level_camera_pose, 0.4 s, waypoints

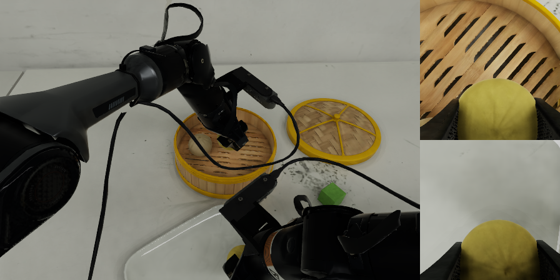R 47 454 184, -27 91 31, 75 -1 67, 44. L 36 426 420, 35 91 23, 54 0 -84, 46. Camera 526, -1 72 69, 100 1 0
R512614296473591531575499567044 L509606355535591523554500416046

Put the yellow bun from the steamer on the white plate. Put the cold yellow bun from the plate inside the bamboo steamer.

R510623295472591531573500568039 L512618359536591522550501413042
